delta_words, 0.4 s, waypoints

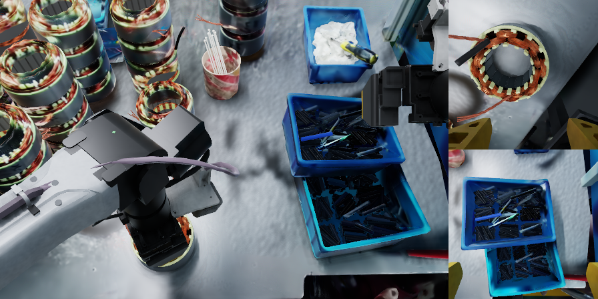R 244 397 298, -2 86 50, 100 1 1, 94. L -101 571 190, -1 100 1, 48 2 -88, 56. Camera 715, 0 86 50, 100 0 0

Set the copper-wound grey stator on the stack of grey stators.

L right 9 down 125 near 10 tipnear 1 cw 2 close 1
